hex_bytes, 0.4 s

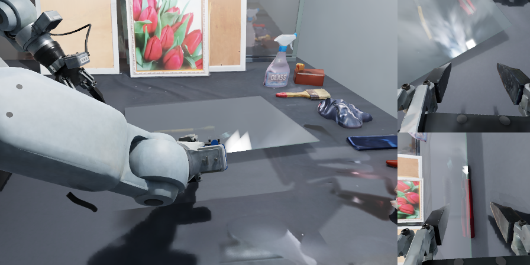R -2 408 618, 20 49 85, 12 85 -52, 56. L -260 341 735, 61 77 -18, -29 0 -96, 61. Camera 460, 0 49 87, 100 0 0

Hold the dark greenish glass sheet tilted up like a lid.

8038038227FE7F87F9746800800800800800800655
